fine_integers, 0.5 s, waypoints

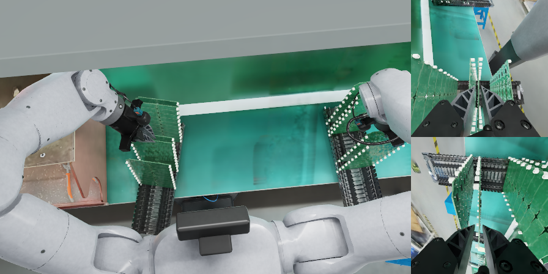R 235 -523 282, -16 -49 -86, 98 3 -20, 11. L 282 139 286, -30 -44 -85, -95 24 20, 9. Camera 97 8 1117, 21 -2 -98, -11 -99 0
23459,-52297,28238,19178,20858,-7055,1116,28249,13875,28597,16465,-20062,2175,870

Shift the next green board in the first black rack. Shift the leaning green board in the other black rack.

23363,-52401,27861,19172,20853,-7070,1071,28045,14002,28174,16459,-20048,2138,808
